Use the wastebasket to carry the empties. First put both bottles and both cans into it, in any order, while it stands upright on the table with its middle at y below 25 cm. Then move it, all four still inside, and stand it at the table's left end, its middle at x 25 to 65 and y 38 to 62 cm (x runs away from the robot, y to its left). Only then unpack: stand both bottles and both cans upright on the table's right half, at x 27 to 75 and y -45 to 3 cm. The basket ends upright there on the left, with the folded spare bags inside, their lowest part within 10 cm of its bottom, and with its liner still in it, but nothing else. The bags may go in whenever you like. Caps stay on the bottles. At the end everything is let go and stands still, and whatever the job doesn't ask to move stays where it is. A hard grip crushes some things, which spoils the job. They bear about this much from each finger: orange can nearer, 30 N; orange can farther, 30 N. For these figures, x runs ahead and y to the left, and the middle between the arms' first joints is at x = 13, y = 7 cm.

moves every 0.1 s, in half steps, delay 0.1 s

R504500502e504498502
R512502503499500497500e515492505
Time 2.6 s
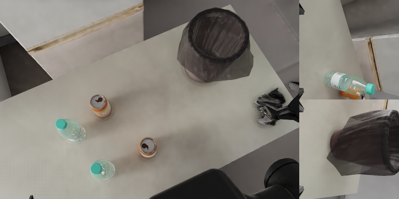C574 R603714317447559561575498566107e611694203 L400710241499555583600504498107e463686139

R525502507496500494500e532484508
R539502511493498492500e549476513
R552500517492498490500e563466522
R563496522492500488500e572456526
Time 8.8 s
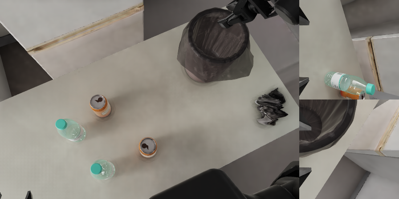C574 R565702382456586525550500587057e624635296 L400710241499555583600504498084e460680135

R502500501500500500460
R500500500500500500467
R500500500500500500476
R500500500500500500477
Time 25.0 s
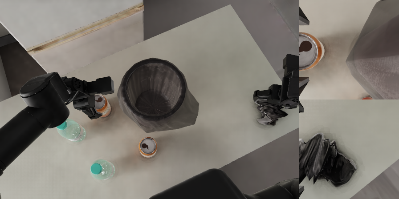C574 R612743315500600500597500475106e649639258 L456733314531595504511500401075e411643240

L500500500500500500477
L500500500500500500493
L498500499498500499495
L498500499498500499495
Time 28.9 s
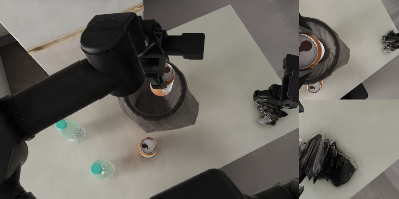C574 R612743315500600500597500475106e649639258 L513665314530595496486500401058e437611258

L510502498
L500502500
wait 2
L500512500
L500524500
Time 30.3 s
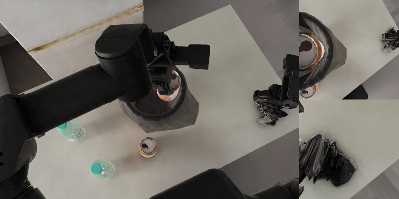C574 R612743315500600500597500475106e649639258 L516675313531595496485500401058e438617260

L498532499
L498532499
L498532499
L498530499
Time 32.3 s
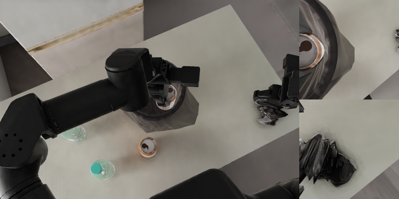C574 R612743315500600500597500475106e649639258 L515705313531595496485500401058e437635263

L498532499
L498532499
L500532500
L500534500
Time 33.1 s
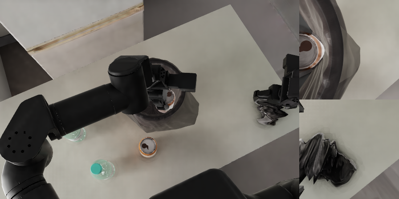C574 R612743315500600500597500475106e649639258 L515716313531595496485500401058e437641263

L500530500e504530500
L500532500e504532500
L502534496
L501532498
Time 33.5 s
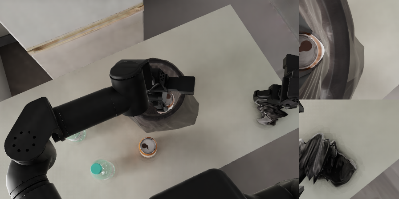C574 R612743315500600500597500475106e649639258 L515722313531595496485500401058e438646263

L501532498
L500524500
L498520499
L498520499
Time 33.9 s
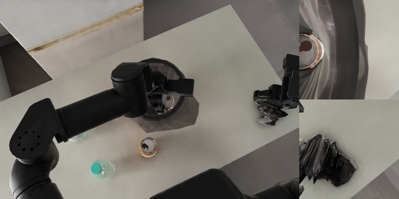C574 R612743315500600500597500475106e649639258 L515727313531595496485500401058e439649263

L500518500
L500514500
L500508500499500502514
L498506499499500502512e501512498
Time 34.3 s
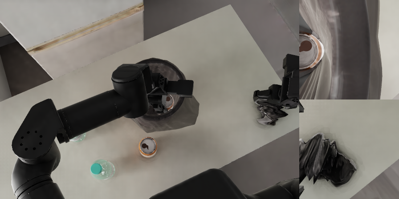C574 R612743315500600500597500475106e649639258 L515730313531595495485500401059e439650263

L498504499500500500509e499512497
hold
hold
hold
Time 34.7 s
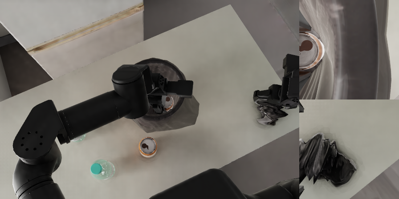C574 R612743315500600500597500475106e649639258 L515730313530595495485500401069e439651263

hold
L500474500
L500448500
L500424504
L500420504
L500418504
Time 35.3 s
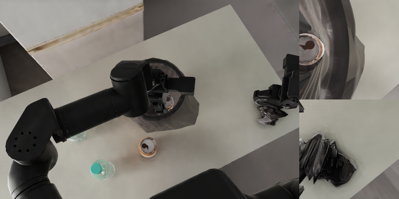C574 R612743315500600500597500475106e649639258 L515718313531595495485499401069e437645263

L498418504
L498416504
L498418504
L498418504
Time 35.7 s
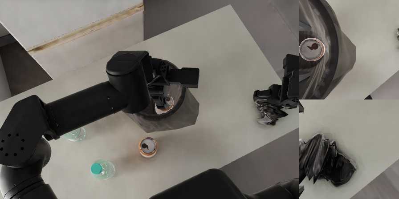C574 R612743315500600500597500475106e649639258 L515702313531595495485499401069e436636263

L498418504
L482420486502500501491
L465422467502500501491
L451424452502500501493
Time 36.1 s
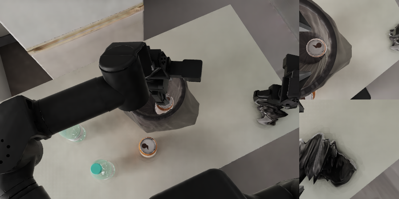C574 R612743315500600500597500475106e649639258 L513689310530595495485499401064e434629261

L449426447
L468456468
L488484492
hold
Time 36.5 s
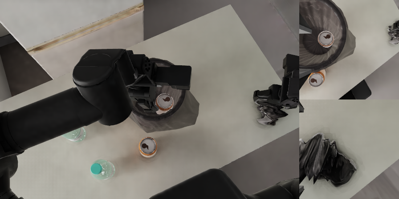C574 R612743315500600500597500475106e649639258 L506678303530595496485500401060e426623254

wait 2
L487504499501502503500e493498492
L454514495505506509500e474490475
L411528484510512516500e449482447
L373540465511518520500e429478420
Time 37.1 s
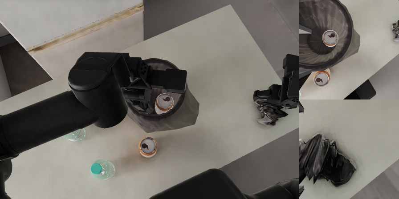C574 R612743315500600500597500475106e649639258 L497680301525597498480503402060e420621247

L356548435507524523500e422478395
L356552405503530523500e422484377
L376554376497534516500e429496365
L407552360494534508500e442512362
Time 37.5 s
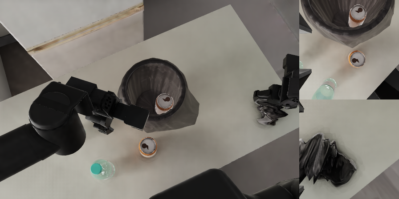C574 R612743315500600500597500475106e649639258 L470690284510599498458502409060e406619226

L441546357493532501500e456524368
L474536372495530498500e471530388
L495524399495524496500e483528416
L504514438498516495500e491520448
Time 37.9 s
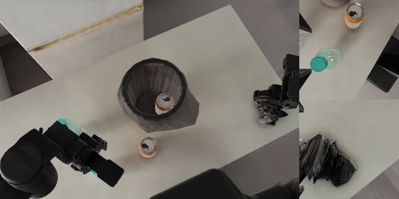C574 R612743315500600500597500475106e649639258 L462697261509599492441499419060e399623206

L502506477499506497500e497508477
L498500495
hold
hold
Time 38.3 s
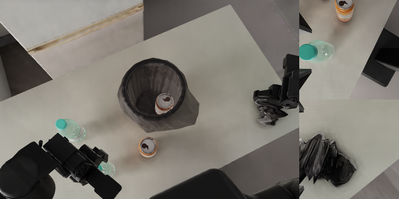C574 R612743315500600500597500475106e649639258 L462699255511599491438499422060e398625200

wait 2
L500506500
L500512500
L500514500
L498514499
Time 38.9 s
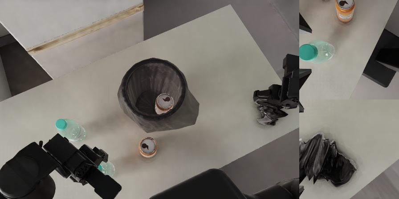C574 R612743315500600500597500475106e649639258 L462700255511599491438500422060e398625200

L498512499
L498512499
L498512499
L498512499
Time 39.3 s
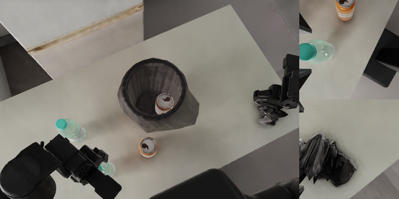C574 R612743315500600500597500475106e649639258 L462702255510599491438500422060e398626200

L500512500
L499512502
L497512501
L498510499
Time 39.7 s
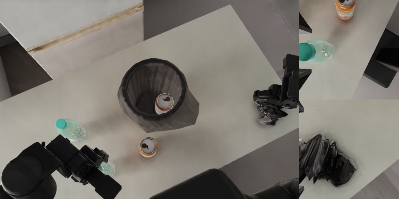C574 R612743315500600500597500475106e649639258 L462704255510599491438500422060e398626201

L498510499
L498512499
L498510499
L500506500
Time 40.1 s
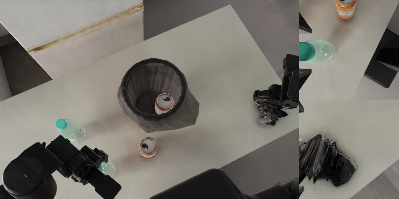C574 R612743315500600500597500475106e649639258 L461705255510599491438500422060e398627201

hold
hold
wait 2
L500502500500500500462
L500500500500500500462
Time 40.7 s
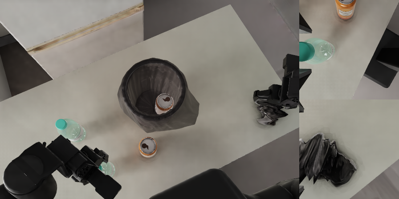C574 R612743315500600500597500475106e649639258 L462706255511599491438500422055e398627201

L500500500500500500473
L500500500500500500490
L500500500500500500490
L500500500500500500490
L502470501
L503440503
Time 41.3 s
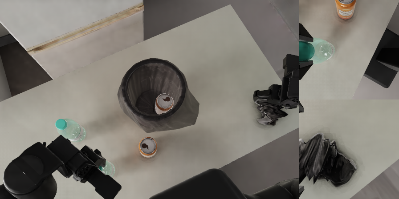C574 R612743315500600500597500475106e649639258 L462705255511599490438499422032e398626201

L511408520
L517394532
L523392547
L529394553
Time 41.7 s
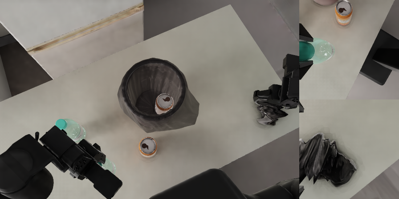C574 R612743315500600500597500475106e649639258 L464688258511599489438498422032e399620203

L533396554
L534396555
L534396555
L534396555
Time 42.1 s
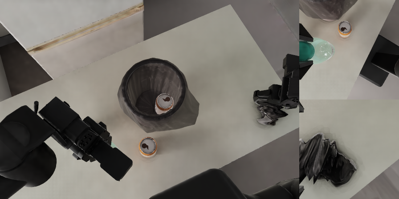C574 R612743315500600500597500475106e649639258 L472665269511599489438498422032e406606213

L533396552
L536396551
L536396551
L536396551
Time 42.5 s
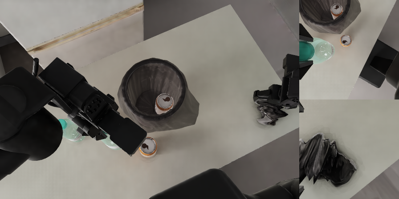C574 R612743315500600500597500475106e649639258 L478648278510599490438498422032e413597220

L523436532e536464516
L510478511e516480498
hold
hold
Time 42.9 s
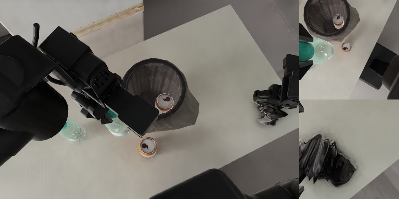C574 R612743315500600500597500475106e649639258 L482637283510599491438499422032e419591224

hold
hold
L505498502501496498490e504496502
L518494514498486495490e514490508
L534492531497474492490e529480518
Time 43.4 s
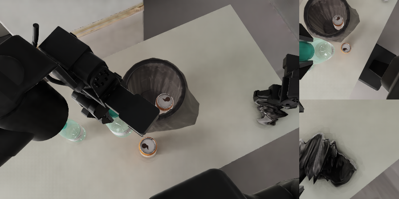C574 R612743315500600500597500475106e649639258 L483637284512599491440500420032e420591225

L547490547497462492490e544470524
L550490555497452492490e556466527
L549492562496444494490e566464530
L540498562496440498490e573464528
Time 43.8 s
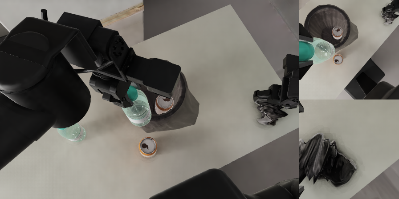C574 R612743315500600500597500475106e649639258 L494635295522597494471501404032e431584230

L532504556498440505490e575466527
L520506548499442508490e575472523
L514508537500448511490e571476519
L504508526499456513490e561482514
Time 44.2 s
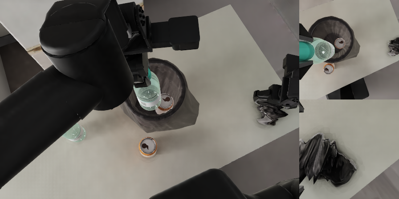C574 R612743315500600500597500475106e649639258 L498637305520598501508499400032e444579235

L500506515500468511490e549488509
L498502510501480507490e529492504
L498500504501492503490e513496501
hold
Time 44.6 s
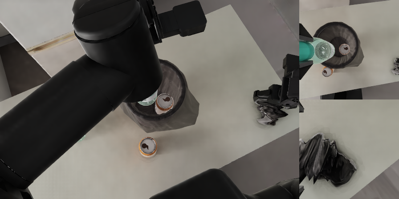C574 R612743315500600500597500475106e649639258 L499638307513599504528500404032e452577236

hold
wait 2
L500510500
L499524502
L498532499
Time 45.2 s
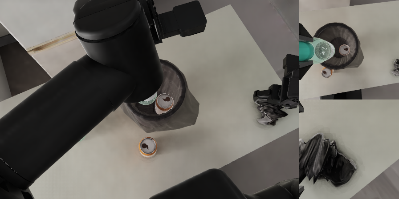C574 R612743315500600500597500475106e649639258 L499639308513599505528501404032e452577237

L499532497
L501530498e482520520
L501520498e483520519
L503522497
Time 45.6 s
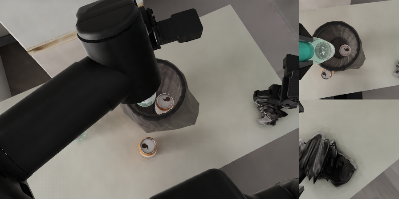C574 R612743315500600500597500475106e649639258 L498645308513599504529500404032e450579239

L503526499
L501532498
L501530498
L501530498
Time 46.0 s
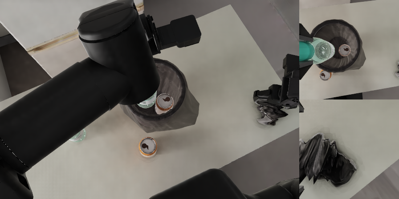C574 R612743315500600500597500475106e649639258 L498650308513599504528501404032e447582242

L501530498e485524519
L502532496e484526521
L503530497
L502528496
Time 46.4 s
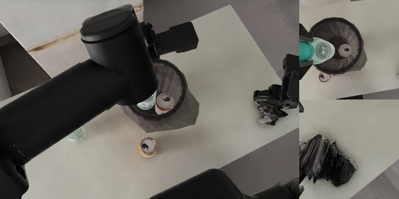C574 R612743315500600500597500475106e649639258 L498656308513599504528500404032e445586244

L501528498
L502530496
L501532498
L501532498
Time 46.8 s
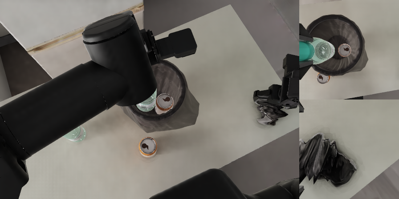C574 R612743315500600500597500475106e649639258 L498661308513599505528501404032e444588246

L501532498e487528518
L501532498e487530518
L503532497
L502530496
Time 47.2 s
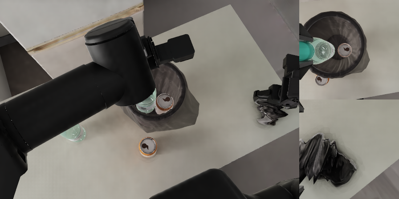C574 R612743315500600500597500475106e649639258 L498667308513599504528500404032e442592249

L502530496
L501530498
L501532498
L499532497
